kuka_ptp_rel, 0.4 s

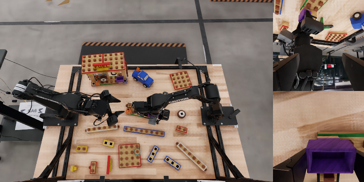R joints 2 117 84 -57 1 -76, -6 -84 54, 0 0 -100, 23 97 0, 51. L joints -15 71 56 -27 -27 157, -13 101 240, 27 -75 -60, 94 34 0, 56. Camera -296 6 1050, 42 1 -91, 0 -100 -1

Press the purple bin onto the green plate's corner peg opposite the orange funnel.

R: PTP_REL {A1 0.22, A2 0.57, A3 -0.31, A4 0.50, A5 0.42, A6 0.17}
R: GRIP(38.5)
L: GRIP(56.5)
